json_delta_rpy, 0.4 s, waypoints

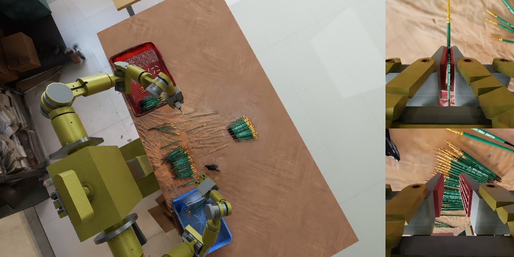R 358 -207 82, -20 42 -89, -97 -23 11, 19. L 455 216 109, 2 -21 -98, -100 -8 0, 4. Camera 426 -26 1287, 4 7 -100, 89 -46 0

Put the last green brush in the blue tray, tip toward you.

{"right": {"position": {"x": 30.8, "y": 53.0, "z": -0.8}, "rotation": {"roll": 0.4, "pitch": -16.0, "yaw": 23.1}, "grip": 0.30}, "left": {"position": {"x": -21.6, "y": 45.1, "z": 0.3}, "rotation": {"roll": 0.0, "pitch": -0.1, "yaw": -22.2}, "grip": 0.00}}
